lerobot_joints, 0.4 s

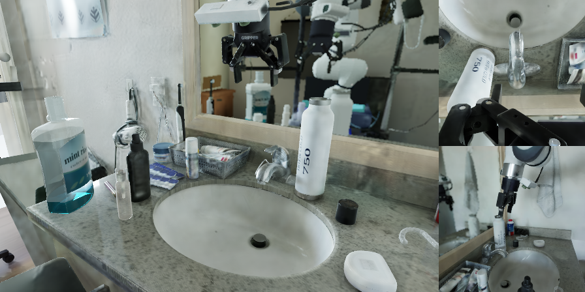R joints 0 -5 5 -117 2 126 -7, 590 52 287, 23 4 -97, -16 99 0, 87. Camera 85 -356 363, 65 68 -33, 72 -69 0
{"j1.pos": -0.4, "j2.pos": -4.9, "j3.pos": 5.0, "j4.pos": -116.6, "j5.pos": 1.7, "j6.pos": 125.6, "j7.pos": -6.7, "grip.pos": 100}

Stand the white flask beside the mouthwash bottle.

{"j1.pos": -2.5, "j2.pos": 5.4, "j3.pos": 3.0, "j4.pos": -105.7, "j5.pos": 0.5, "j6.pos": 125.9, "j7.pos": -4.7, "grip.pos": 100}
